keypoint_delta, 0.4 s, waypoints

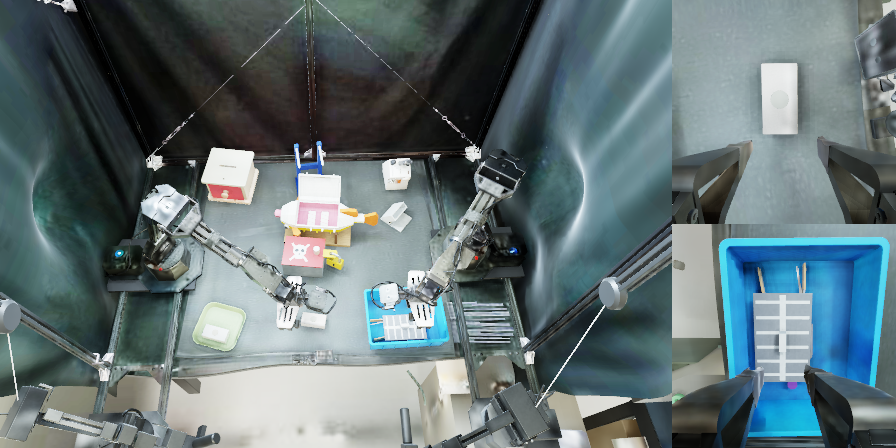R 220 1198 462, -17 99 0, -5 -1 100, 29. L -93 1289 488, 28 96 -3, -14 1 -99, 56. Camera 1340, 1 85 53, 100 -1 0

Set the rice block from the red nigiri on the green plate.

R500498499500499495499500504 L505492502504498493506499502
